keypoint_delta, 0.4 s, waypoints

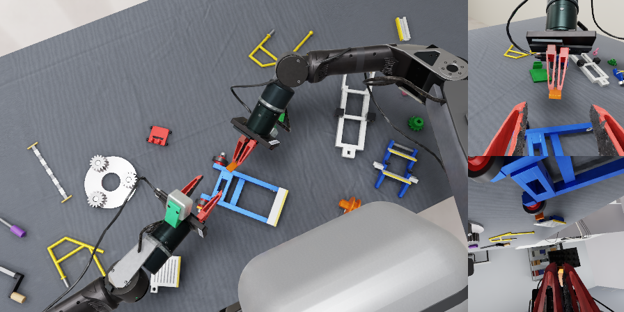R 10 777 179, -44 58 -69, 75 -18 -63, 5. L -55 731 104, 60 23 77, 80 -16 -58, 46. Camera 923, 0 97 23, 100 0 0

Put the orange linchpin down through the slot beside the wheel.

R491487501500495494493498501 L500501502500501499500501499
